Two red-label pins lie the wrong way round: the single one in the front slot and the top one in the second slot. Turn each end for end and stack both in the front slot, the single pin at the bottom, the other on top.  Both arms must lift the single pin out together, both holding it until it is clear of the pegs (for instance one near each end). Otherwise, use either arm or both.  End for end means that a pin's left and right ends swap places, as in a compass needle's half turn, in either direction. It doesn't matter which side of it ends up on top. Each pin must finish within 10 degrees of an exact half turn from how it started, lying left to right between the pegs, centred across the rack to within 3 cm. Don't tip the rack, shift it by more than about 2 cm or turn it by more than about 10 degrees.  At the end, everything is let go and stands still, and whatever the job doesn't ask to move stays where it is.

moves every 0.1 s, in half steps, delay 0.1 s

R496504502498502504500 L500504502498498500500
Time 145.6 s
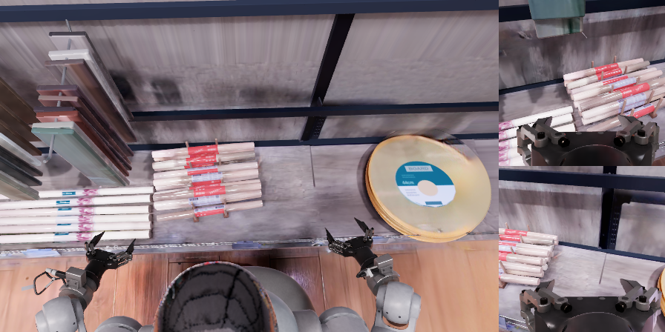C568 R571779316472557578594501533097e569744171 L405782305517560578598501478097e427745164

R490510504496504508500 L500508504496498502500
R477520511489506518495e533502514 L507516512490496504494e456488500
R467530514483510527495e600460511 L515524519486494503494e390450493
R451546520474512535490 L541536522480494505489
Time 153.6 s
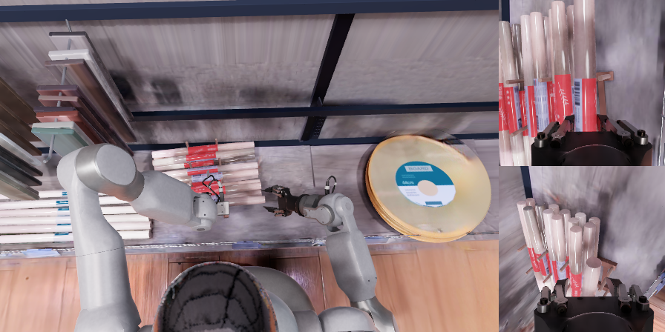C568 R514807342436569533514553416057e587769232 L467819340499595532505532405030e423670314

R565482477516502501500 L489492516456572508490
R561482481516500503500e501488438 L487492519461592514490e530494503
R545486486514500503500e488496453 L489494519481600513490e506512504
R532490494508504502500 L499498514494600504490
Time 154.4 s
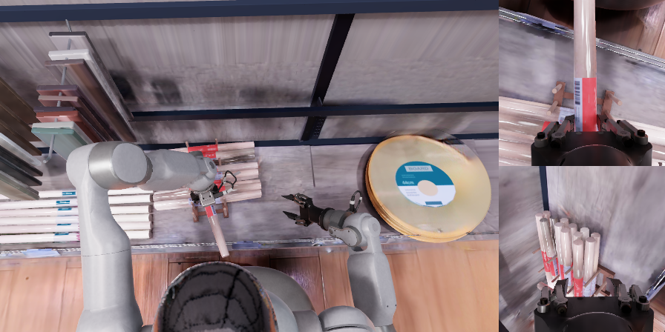C568 R529804337435563542513564424057e591765217 L465819341500600500403500474030e429665314

L502500490498604502490
Re486508497 L496500490498604504490e466518498
Re484508499 L490498492500604504490e446526497
L498500492500604502490
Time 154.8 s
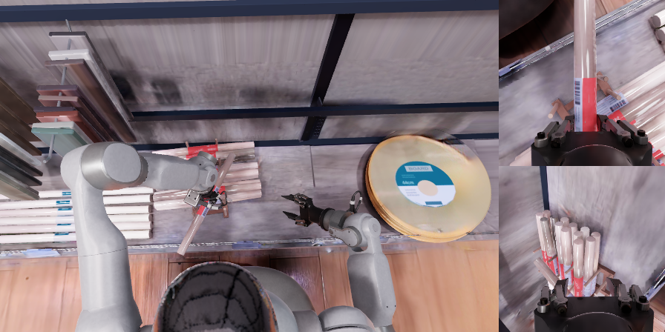C568 R529803337435563542512564424057e590765216 L465819341500600501417499556030e426666314

L500500490506598510490
L492500492515586517490e514494501
L492508492527566517490e502506502
L495516488535550516490
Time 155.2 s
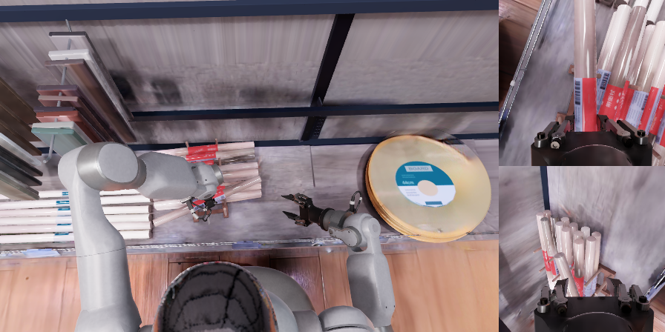C568 R529803337435563542512564424057e589765216 L466819343496599513462487592030e425668314

L495522480533534516490
L491526480531522514490e493556512
L489520487522512509490e474560507
Re490506500 L493516484512502505490
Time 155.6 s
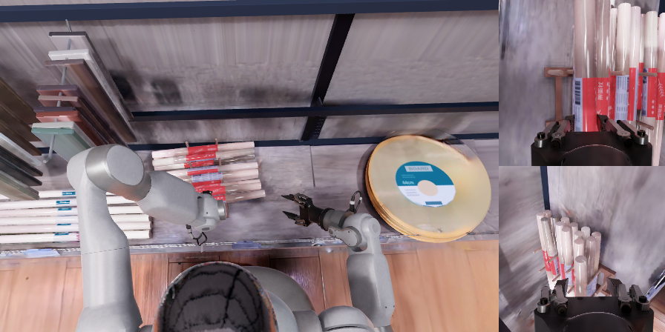C568 R529803337435563542512564424057e589766216 L466823342494592538484462591030e425674316

Re490506500 L496502498508500504490
L494502496
L494500500
L494500500
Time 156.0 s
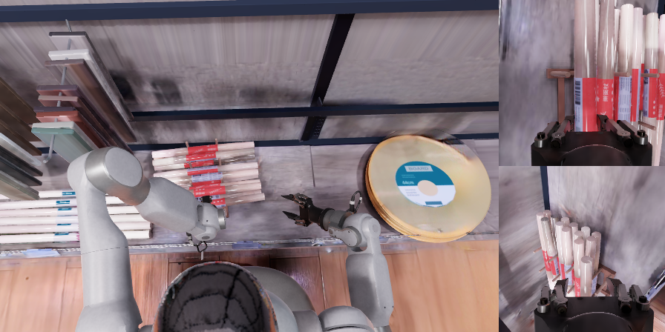C568 R529803337435563542512564424057e588766216 L466824341494591542485458589030e424679316

L494498500
L494498502
L494500502
L494500502
L496498502
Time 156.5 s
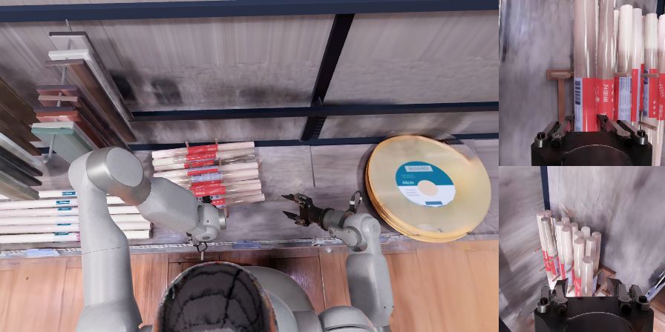C568 R529803337435563542512564424057e588766216 L466824340493591542485458589030e424679316

hold
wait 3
L500506500
L500512500500498498490
L500520500e482530499
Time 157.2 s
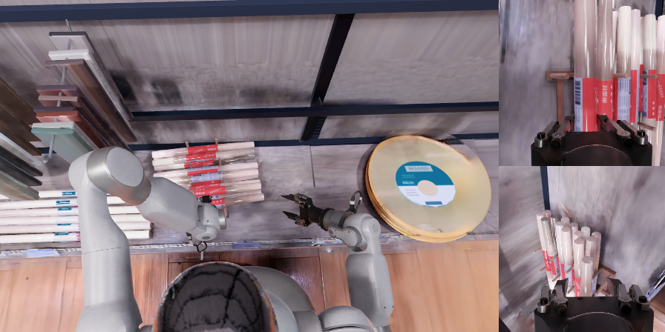C568 R529803337435563542512564424057e588766216 L465825341493591542485458589030e424680316

L500524500e480536499
L500526500
L502526502
L502534502
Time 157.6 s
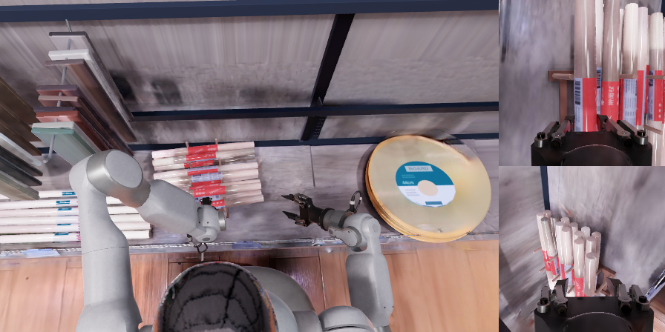C568 R529803337435563542512564424057e588766216 L465829341493590542485457589030e422685316

L500544498
L500558500e494560498
L498568500e492570496
L498562500
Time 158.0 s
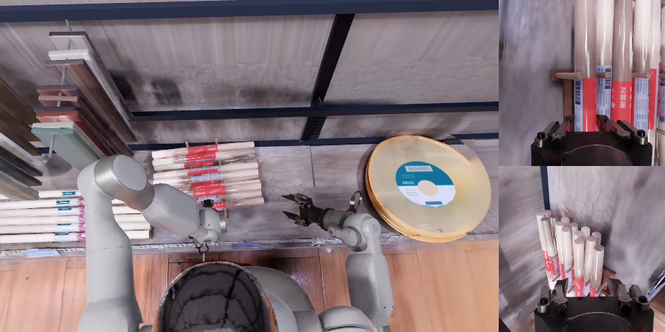C568 R529803337435563542512564424057e588766216 L465838341493590542485457589030e423693317

L500550500
L502532500
L498520502e488526493
L500510500e486516495
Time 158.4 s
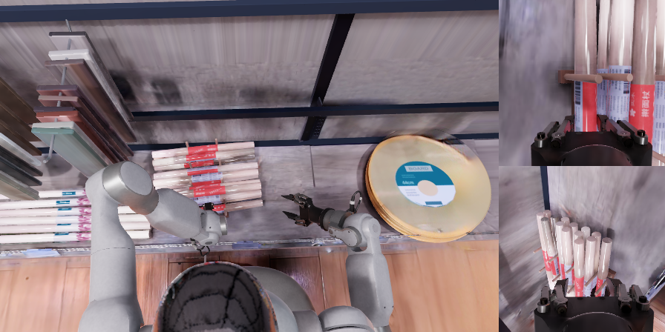C568 R529803337435563542512564424057e588766216 L465846341493590542485457589030e423701316

L500504500
hold
hold
L500500500500498500514
L500498500500498500514
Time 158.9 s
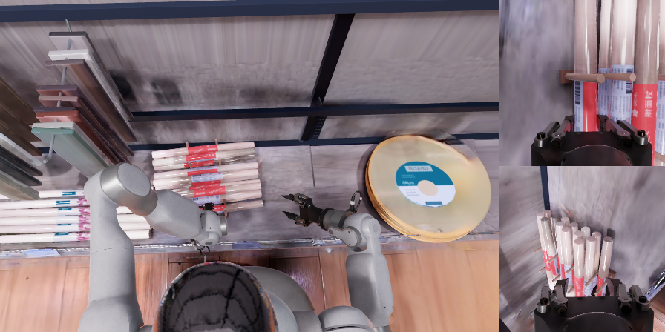C568 R529803337435563542512564424057e588766216 L465847341492591542484457589030e422703316

L500490496500500500512
L500484490
L503466484
L505452480
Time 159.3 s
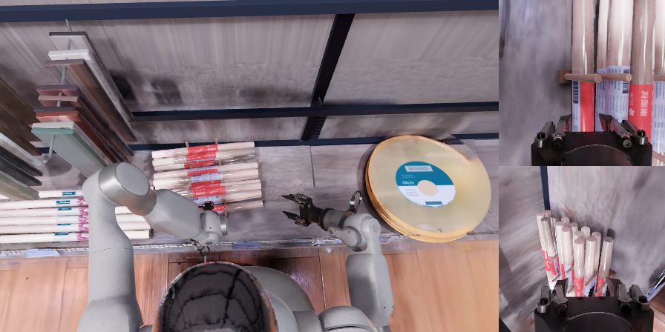C568 R529803337435563542512564424057e588766216 L465845341492590542484457589042e421701316

L505440484
L505436488
L502438500494500498500
L500440508488502497500
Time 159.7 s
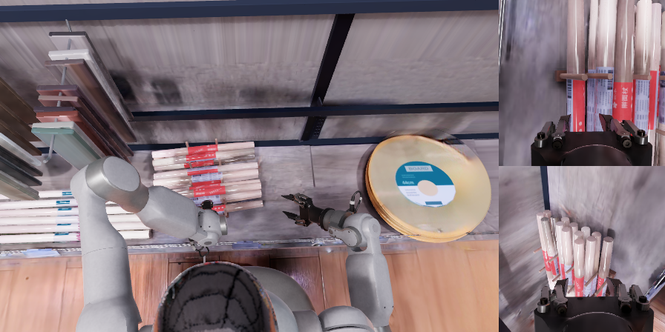C568 R529803337435563542512564424057e588766216 L466833339492591541484458589042e418692315

L496456534476502497500
L496474550466502494500e518424497
L486484577464502494500e532446502
L482490581464504496500
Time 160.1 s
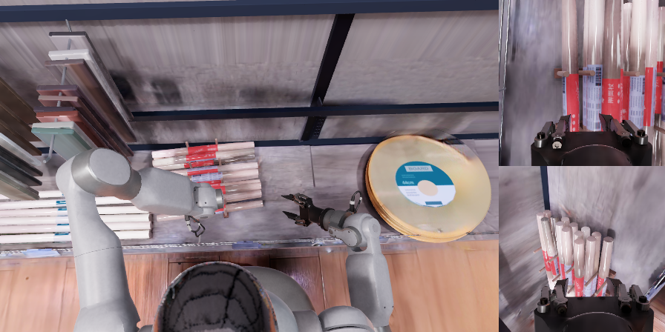C568 R529803337435563542512564424057e588766216 L466826345498599517486483598042e419679315

L483494571472500499500
L489496560482500499500
L494500534490500500500e504520504
L493502518e490518502
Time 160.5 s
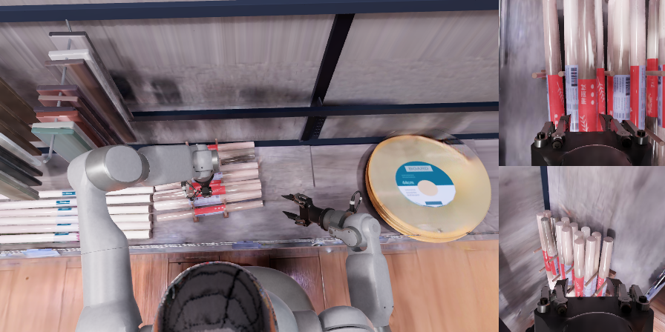C568 R529803337435563542512564424057e588766216 L464825354499600501487499599042e424677316

hold
hold
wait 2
L500512498
L500522498498502498500
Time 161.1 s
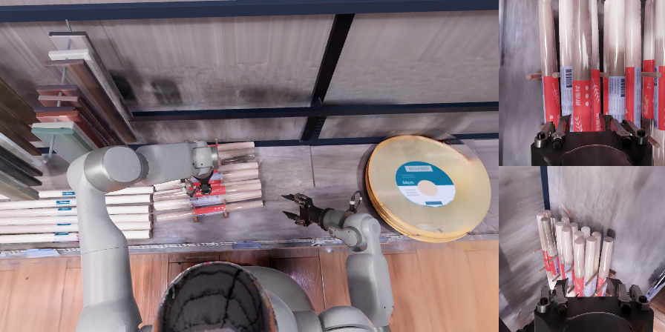C568 R529803337435563542512564424057e588766216 L463826356499600500486499599042e423680316

L502534496
L500540498
L500534498e494536502
L498522502e490530500
